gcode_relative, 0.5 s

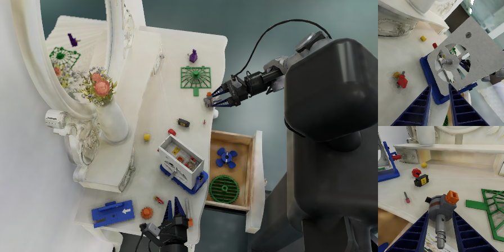R 288 -415 28, 89 41 -21, 42 -91 2, 42. L 377 52 91, 23 -96 -14, -64 -26 73, 31. Camera 280 334 1124, 7 -49 -87, -99 -14 0

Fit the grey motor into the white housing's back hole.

T1 G91 G1 X5.5 Y47.9 Z44.1 A0.0 B0.0 C0.0 S0.0
T2 G91 G1 X0.0 Y0.0 Z0.0 A0.0 B0.0 C0.0 S31.8
